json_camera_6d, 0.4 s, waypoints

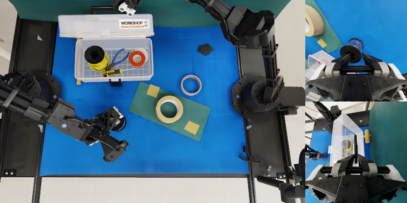R -128 -324 627, -69 25 68, -3 -94 33, 10. L -166 88 707, 11 5 99, -74 67 5, 42. Camera 793, 4 -20 -98
{"right": {"position": [-0.128, -0.324, 0.627], "rotation": [-0.724, -0.208, -0.657, -0.025, -0.945, 0.327], "gripper": 0.010}, "left": {"position": [-0.166, 0.088, 0.707], "rotation": [0.665, 0.738, -0.113, -0.738, 0.673, 0.049], "gripper": 0.042}}

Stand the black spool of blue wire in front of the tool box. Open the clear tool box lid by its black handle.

{"right": {"position": [-0.128, -0.324, 0.624], "rotation": [-0.719, -0.202, -0.665, -0.029, -0.947, 0.319], "gripper": 0.000}, "left": {"position": [-0.171, 0.080, 0.661], "rotation": [0.666, 0.738, -0.107, -0.738, 0.673, 0.049], "gripper": 0.042}}
